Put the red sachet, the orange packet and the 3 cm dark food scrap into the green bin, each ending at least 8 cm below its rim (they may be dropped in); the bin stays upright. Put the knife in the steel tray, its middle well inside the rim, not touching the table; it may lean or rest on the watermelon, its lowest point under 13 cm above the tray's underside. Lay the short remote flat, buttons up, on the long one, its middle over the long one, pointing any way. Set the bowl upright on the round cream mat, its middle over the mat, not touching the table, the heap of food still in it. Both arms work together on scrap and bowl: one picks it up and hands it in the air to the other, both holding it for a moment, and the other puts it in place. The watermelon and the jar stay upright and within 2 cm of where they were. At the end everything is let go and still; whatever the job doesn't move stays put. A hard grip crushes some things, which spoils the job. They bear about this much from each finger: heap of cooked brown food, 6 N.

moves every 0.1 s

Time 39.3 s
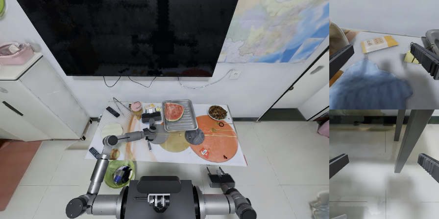C551 R594781328502563578600499499092e603738197 L466741448486541590599499516077e419686342

L494515527502495501500
L498510515
L499505507
L499502502
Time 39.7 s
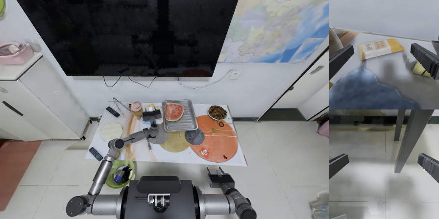C551 R594781328502563578600499499092e603738197 L465744454483540590598499519077e425694341

hold
hold
hold
L495502505500499500461
L491506509500499500461
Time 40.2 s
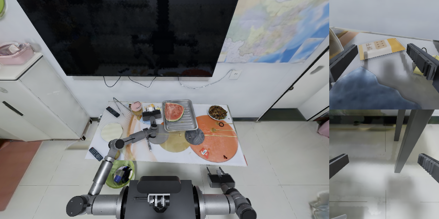C551 R594781328502563578600499499092e603738197 L464745455483540590598499519060e426695341

L485512516500500500460
L481516521499500501467
L485516516499499501480
L494516508500500500492
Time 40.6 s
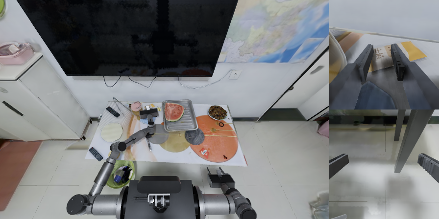C551 R594781328502563578600499499092e603738197 L457750462481540590598500520023e427702340

L498512504
L499508502
L499504499500502500500
L500502495500505500500
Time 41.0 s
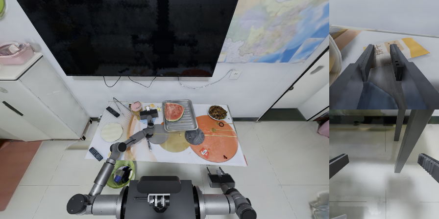C551 R594781328502563578600499499092e603738197 L457752463484539591598500518022e424703340

L497499492500510500500
L496499490499514500500
L496498489500515500500
L496499489500513500500
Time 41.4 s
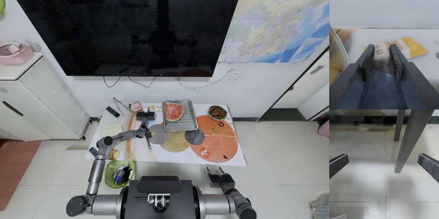C551 R594781328502563578600499499092e603738197 L457752459500540592600500500021e407694345

L496500488500514500500
L496499488500514500500
L496499491500511500500
L497500494500507500500
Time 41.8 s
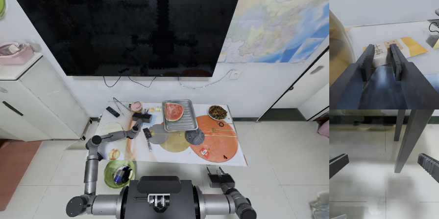C551 R594781328502563578600499499092e603738197 L456752454518540590598500480021e390692345

L498501497500503500500
hold
hold
hold
L500496500
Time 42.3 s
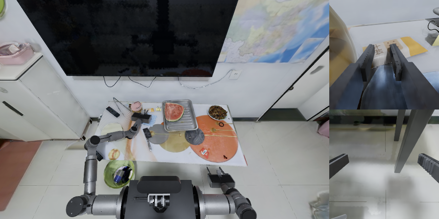C551 R594781328502563578600499499092e603738197 L455752453520540590598500479021e388692344

L500491500
L500489500
L500488500
L505492499498494500512
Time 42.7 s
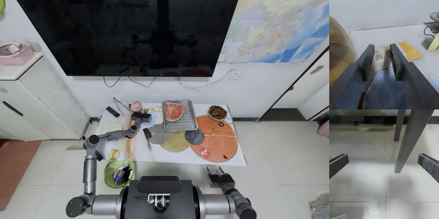C551 R594781328502563578600499499092e603738197 L455749453518541589598499481024e391688344

L511496498497488500512
L519498497494478500540
L521499498490469500540
L516501498492475499540
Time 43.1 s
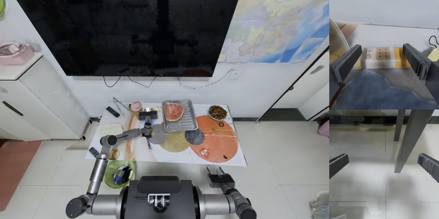C551 R594781328502563578600499499092e603738197 L461748453488550586599500514062e418687342

L511505497494483499536
L503505499497492500523
L504503497499498499510
hold
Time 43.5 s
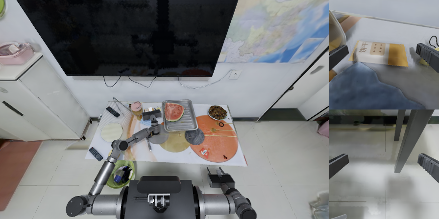C551 R594781328502563578600499499092e603738197 L463749453479553582597500524092e432694338

hold
hold
hold
L499502502504504501500
L498504505507508501500
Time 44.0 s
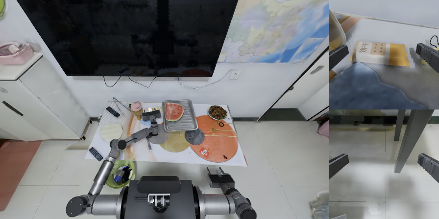C551 R594781328502563578600499499092e603738197 L463751453482550585598499521092e429692340

L495507508509510502500
L495508510510511502500
L496511506505506502500
L498511503
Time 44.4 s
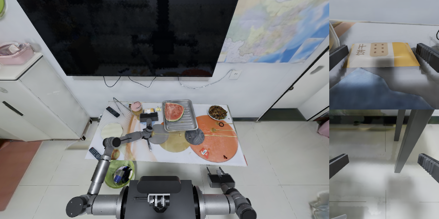C551 R594781328502563578600499499092e603738197 L461754456490541591599500510092e420692342

L500508501
L500504501
L500502500500500500460
L501502500500500499460
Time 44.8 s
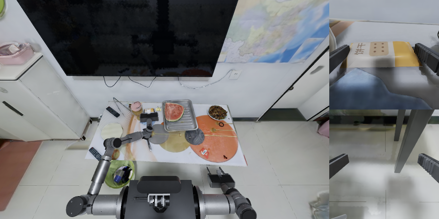C551 R594781328502563578600499499092e603738197 L461755456490540591599500511086e421693342

L500501500500500500460
L500501500500500500460
L500501500500500500460
L500501500500500500460
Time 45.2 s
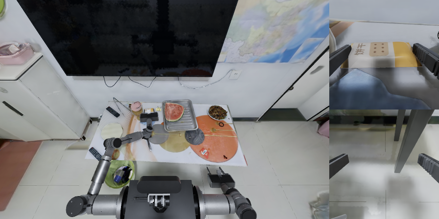C551 R594781328502563578600499499092e603738197 L461755457490540591599500510083e421694342

L500501500500500500460
hold
L500497499
L501494497
L502486491500501500490
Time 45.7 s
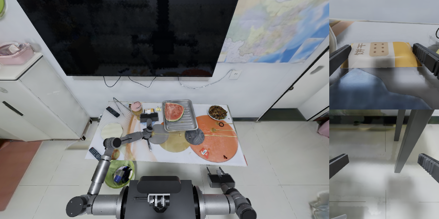C551 R594781328502563578600499499092e603738197 L462754455491541591600500510083e420691342

L501480487499501500490
L501474476496503500490
L504472465494505499490
L504473455492507499490
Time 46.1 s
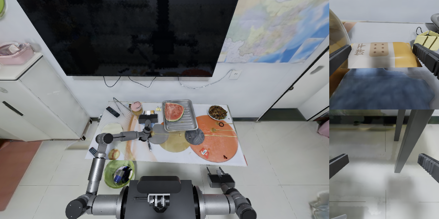C551 R594781328502563578600499499092e603738197 L463746442497548588600500503083e411676342

Re493501499 L504476448490509500490
Re493502499 L495479448489510501490
L487483449489511501490
L474488452489512502490
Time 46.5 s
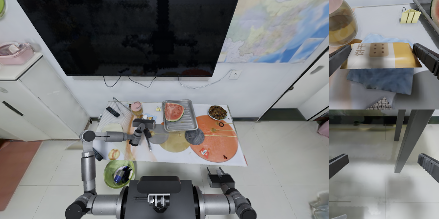C551 R594781328502563578600499499092e602738197 L460739419509562578599502487083e393660336

L464493454489512504490
L459495456489512504490
L458497456488512504490
L456497457488512503490
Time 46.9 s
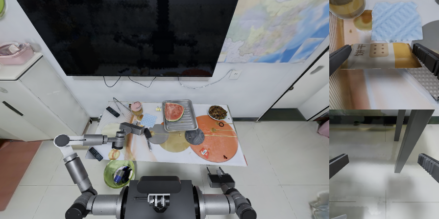C551 R594781328502563578600499499092e602738197 L443738399518576563594506467083e369651325

L456496456488512503490
R504497497499498500487e508495499 L457496456488512504490e457490460
R507494493497495500487e522488500 L458497456489512504490e460497461
R516487485493490499482 L458497455489512503490
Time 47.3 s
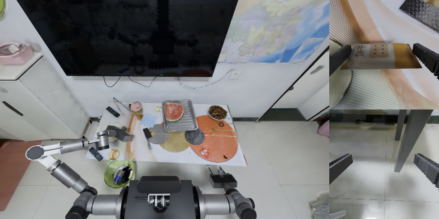C551 R597779326498565576600499504079e610732198 L424737380523587544585505447083e350650309

R523480479491485499486 L457498455488512503490
R525470478486483498484 L462499455490515503490
R525464478482484497489 L467501454492518503490
R517456487479487495490 L473504453495523502490
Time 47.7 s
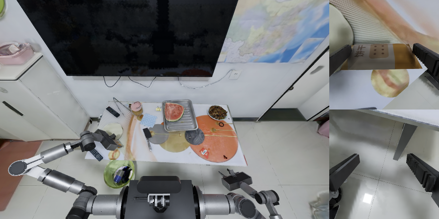C551 R606768318486578561597499525063e636704202 L409738363525593528572502430082e336657298

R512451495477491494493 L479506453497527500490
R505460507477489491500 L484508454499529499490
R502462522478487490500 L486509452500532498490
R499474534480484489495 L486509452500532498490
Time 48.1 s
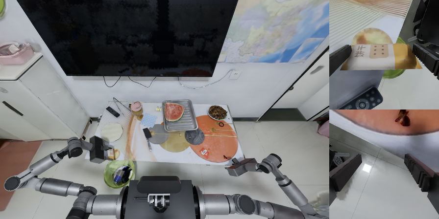C551 R611748323491596526591498541056e662688250 L400742340535593510527500404082e324676285

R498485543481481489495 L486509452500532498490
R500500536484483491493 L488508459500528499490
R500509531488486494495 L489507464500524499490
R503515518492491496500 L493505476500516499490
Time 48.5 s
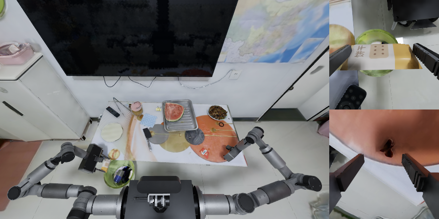C551 R612748338499600504579499561050e661687287 L395745323537593495488499401082e320689279

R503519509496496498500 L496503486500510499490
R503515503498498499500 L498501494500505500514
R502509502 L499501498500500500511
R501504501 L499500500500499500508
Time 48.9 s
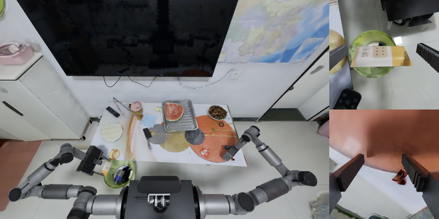C551 R613753339500600501578500563050e660689290 L395746320538592493481500402093e320691278

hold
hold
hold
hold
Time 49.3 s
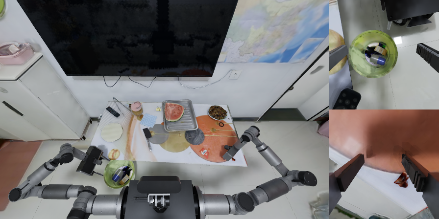C551 R613753339500600501578500563050e660689290 L395746320537592493481500402093e320691278

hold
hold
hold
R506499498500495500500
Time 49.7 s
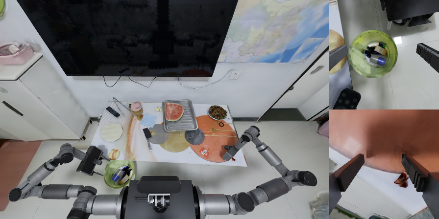C551 R613753339500600501576500565050e660689289 L395746320537592493481500402093e320691278

R512498496500491500500
R522498493500487499500
R530499491499482499500
R524502493499488500500
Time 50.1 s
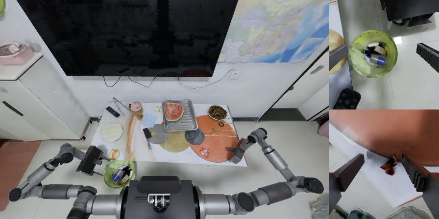C551 R621753336501600500562500579050e662688283 L395746320537592493481500402093e320691278

R515504495500495500500
R507502497
hold
hold
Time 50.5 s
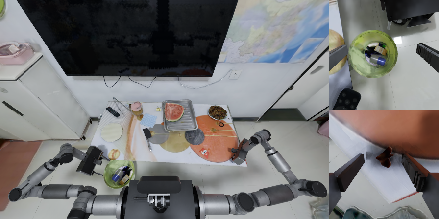C551 R625754335501600500558500581050e663688279 L395746320537592493481500402093e320691278

hold
R500502500500501500500
R501504500500503501500
R501507499500504501500
R501509499500503500500
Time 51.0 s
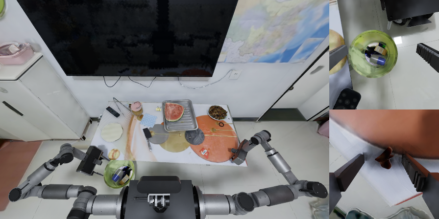C551 R625755335500600500561500579050e663688278 L395746320537592492481500402093e320691278

R500506499
R500503500
R500502500500500500460
R500502500500500500460
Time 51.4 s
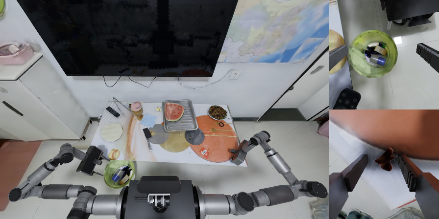C551 R625757335500600500562500579034e663688278 L395746320537592493481500402093e320691278

R501501500500500500460
R500500500500500500473
R500498500500501500477
R500500500500500500477
R500500500500500500477
R500496500
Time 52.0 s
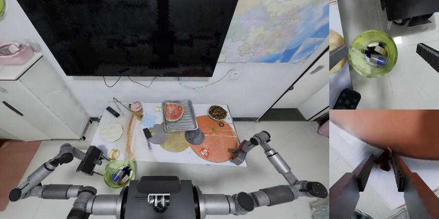C551 R626757335500600500562500578024e663688278 L395746320537592493481500402093e320691278

R499492500
R494485500500501501490
R489478501
R476476504498503505490
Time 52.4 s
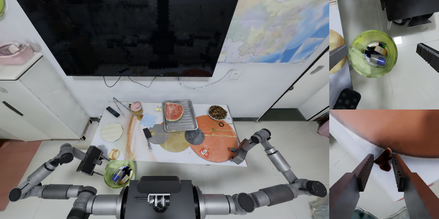C551 R623752335500600499563501578024e662688280 L395746320537592493481500402093e320691278

R464477507496506508490
R451483509495508511490 L504498503500500499489
R442487511494510513490 L509495506500499497489
R439489511493511514490 L519489513500497492483
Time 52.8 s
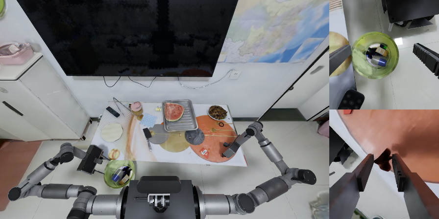C551 R601743339481598493572519566024e658687294 L397744322540591493483501402081e320689279

R439490511493511514490 L527484519499496489487
R439490511493510514490 L536479525498496486483
R438490512493510515490 L541476529498495483487
R440490511493511514490 L542478528498494484492
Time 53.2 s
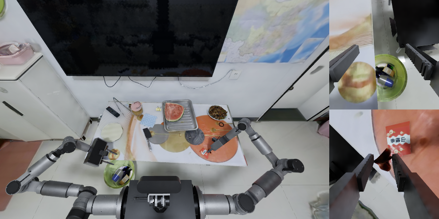C551 R575738345458590489576541551024e652688305 L413735333560580495490501401062e323680284

R439489511493511514490 L544479527498495485500
R438489511493511515490 L545485524499497487500
R439490511493511515490 L545491521499497488500
R439490511493511514490 L545496518499498490500
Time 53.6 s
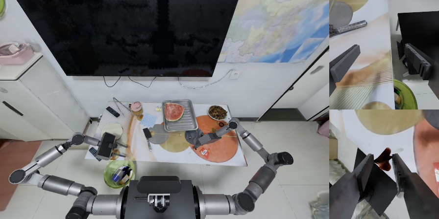C551 R548734350438578490571562533024e646691313 L433729342575567497495500400060e328672294

R439490511493511514490 L545498516499499492500
R438491510493510513490 L546500515499499492495
R439493509494509512490 L546500515499499492495e516507533
R438495507495508511490 L546500515499500492495e517514534
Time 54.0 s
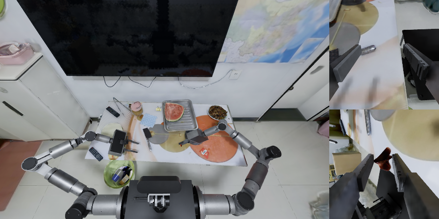C551 R526730355424565493563576517024e640695320 L450728348581558497497500400057e334670305

R438496506495508510490 L546501514499500492500
R437497504496507509490 L546501514500499492500
R439498504496506508490 L545500514500499492500
R444498503497505507490 L539501512499500493500e519523528
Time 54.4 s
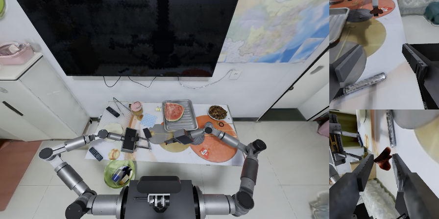C551 R496729358415552499552585504024e627699330 L471728355588547498497500400054e344675320

R452499503497505507490 L533500510499500495500e516527523
R468499502498503505490 L522501507500500497500
R480500501 L514501504500500498500
R491500500 L506501502
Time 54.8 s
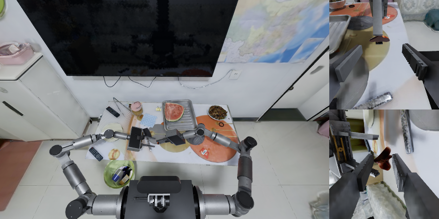C551 R484729359412547500547588500024e619701335 L480728358590543498498499400054e349682326

R497500499 L502500500e500507501
Le498507500
hold
hold
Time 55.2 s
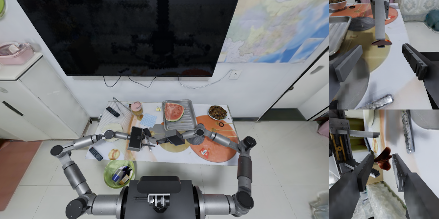C551 R484729358412547500547588500024e618701335 L480728358591542498498500400054e349683326

hold
L505502501500500500494
L510504500500500500494
L514506500
L517507500e510513510
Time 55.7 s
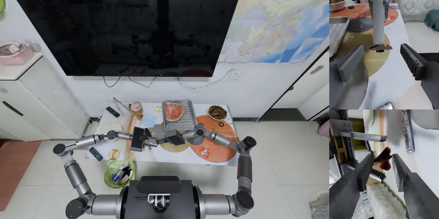C551 R484729358412547500547588500024e618701335 L485729358591542498498500400050e352683328

L512506499e506515507
L507504499
L504501500500500500460
L502500500500500500460
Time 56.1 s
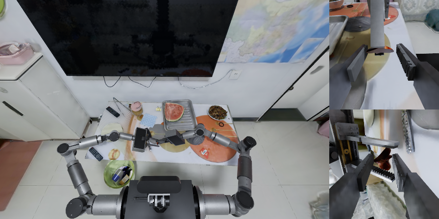C551 R484729358412547500547588500024e618701335 L487731358591542498498500400035e354687330

L501500500500500499462
L501500500500500499470
L501501500500500500470
L500501500500500500470
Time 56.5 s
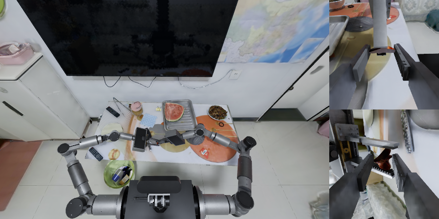C551 R484729358412547500547588500024e618701335 L487731358591542498498500400032e354687330

L500500500
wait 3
R501500500500501500523
R501500500500501500523
R504497500500500501518 L497500500
R508496500500500500505 L494500500
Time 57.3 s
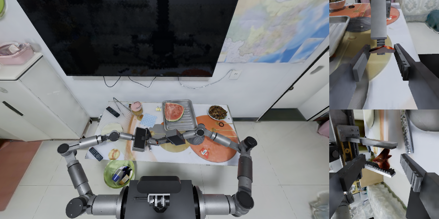C551 R485729359412547501547588500046e620701334 L487731359591542499499500400032e352687329

R519494500501500499500 L483500499501500501490
R528491499502499498500 L474501496501500502490
R539495499506498494506 L463502489500501506490
R548500498510496490506 L454502482500501509490
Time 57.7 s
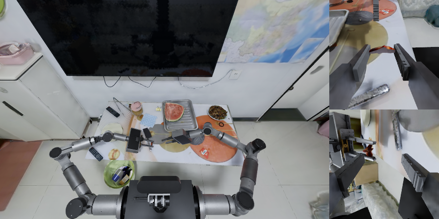C551 R498727358415553502553585507051e629697329 L474731355588547498497500400032e345686322

R554506497514495487507 L448502478501501511490e470492467
R560510496516494485500 L443503474501502513490e470494462
R562512496517494483506 L442503473501502513490
R561512496518494483500 L442502473501501513490
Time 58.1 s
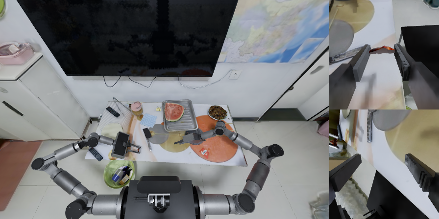C551 R523730356428569508568566532059e641688319 L450732344578563496494501400032e332684307

R561511497518494484505 L442502473501501513490
R562511497517494484500 L442502474501502514490
R561512496517494484505 L442506474501502514490
R560512496517494483500 L442509474501503514490
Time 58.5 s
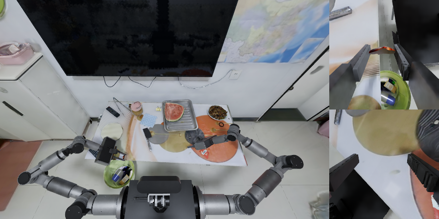C551 R549735353446581521576537553065e652683304 L425735332563578494491500400032e325686292

R554515496516495485500 L443514476502504514490
R547517497514495488500 L445518478502505515490
R539523496511496490500 L448519479502505514490
R530527496509498492500 L453519481502505513490
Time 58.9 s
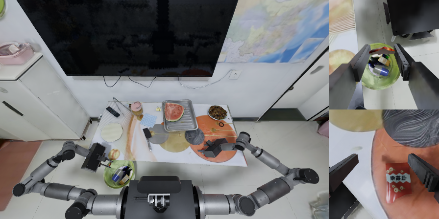C551 R566742352458585533576513563066e659683291 L405742324547588493485500401032e321691283

R523527497507498493500 L468513487501503509490
R520525497506498494500 L481508493501501506490
R513518497504499497500 L491504497501501503522
R508511498502500498500 L497501499500500500522
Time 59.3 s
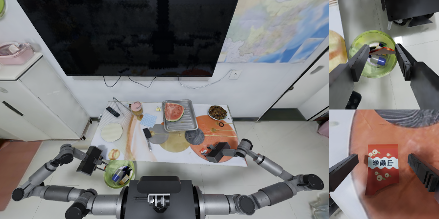C551 R575752351465585539575501566066e661685283 L395746320537592493481500402041e320694278

R504505499 L499500500500500500518
hold
hold
hold
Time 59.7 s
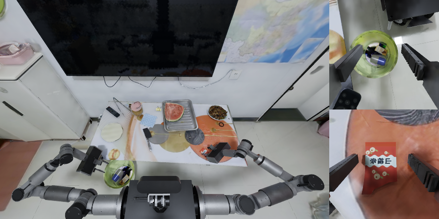C551 R575753351465585540575500566066e662685282 L395746320538592493481500402052e320695278

hold
hold
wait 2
L496499504499503498500
L492499509498506497500
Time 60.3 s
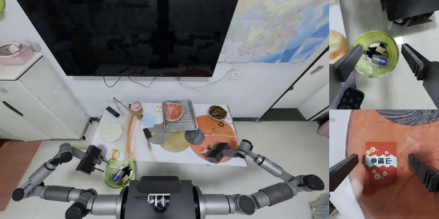C551 R575753351465585540575500566066e662685282 L394745321538592493479501402052e320695278

L481499519496512493506
L472498527495518490506
L466498532494521489500
L464498534494523488500
